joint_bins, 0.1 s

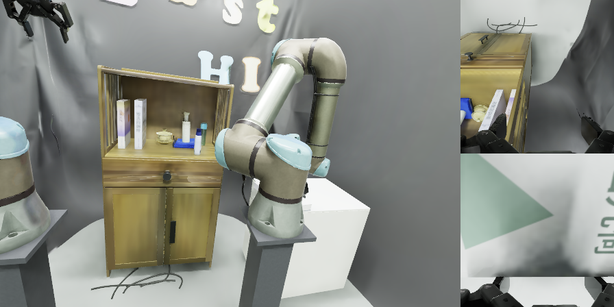R joints 41 -47 127 -188 -101 31, 402 -649 -124, 4 -34 -94, 99 15 -1, 88. L joints 71 -126 112 -104 -82 -15, 377 357 432, 49 -1 -87, 1 100 -1, 88. Camera -462 -28 344, 92 -26 -28, -23 -97 12

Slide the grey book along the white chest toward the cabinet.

129 128 129 127 128 129 255 128 128 128 128 128 128 255
